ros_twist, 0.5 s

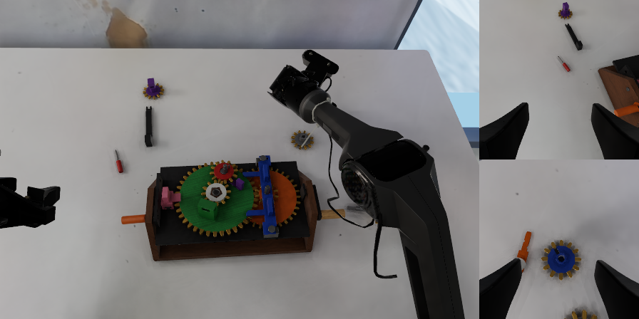R 544 -192 51, 48 -40 -78, -66 -75 -1, 76. L 243 310 202, 65 -14 -74, -22 -98 0, 67. Camera 2 4 683, 52 -3 -85, -2 -100 2

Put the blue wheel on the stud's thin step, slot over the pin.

right_twist: {linear: {x: 0.000, y: 0.000, z: -0.002}, angular: {x: 0.00, y: 0.00, z: 0.00}}
right_gripper: {position: 0.077}
left_twist: {linear: {x: 0.000, y: 0.000, z: 0.000}, angular: {x: 0.00, y: 0.00, z: 0.00}}
left_gripper: {position: 0.067}
